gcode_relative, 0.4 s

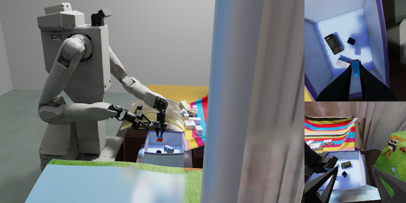R 443 -256 163, 92 -2 -38, -2 -100 0, 89. L 503 -109 19, -5 -24 -97, -98 21 0, 20. Camera 622 -1756 866, -10 93 -34, 99 10 0

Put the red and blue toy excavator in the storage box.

T2 G91 G1 X-0.5 Y4.6 Z-57.2 A-0.2 B0.2 C0.0 S14.9
